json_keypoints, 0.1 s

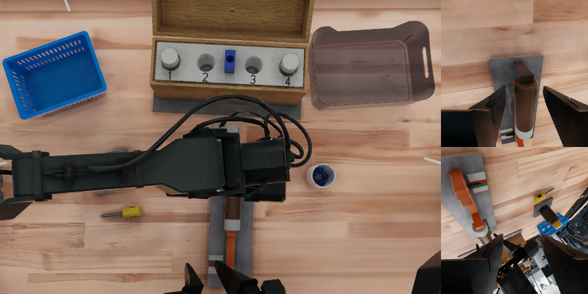R -104 28 127, 60 37 -71, -2 89 45, 44. L 20 -18 54, -11 -19 -98, -5 -98 19, 43. Camera 2 1 858, 11 0 -99, 0 -100 0
{"right": {"points": [-176.1, -17.3, 211.5, -103.2, -0.9, 112.3, -104.6, 56.0, 141.2]}, "left": {"points": [33.5, 5.0, 170.7, 18.4, -48.6, 59.8, 21.8, 13.6, 47.4]}}

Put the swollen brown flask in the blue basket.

{"right": {"points": [-176.0, -17.5, 211.4, -103.1, -1.3, 112.1, -104.6, 56.1, 141.2]}, "left": {"points": [21.5, 2.7, 172.0, 18.5, -27.2, 55.4, 19.3, -7.5, 52.1]}}
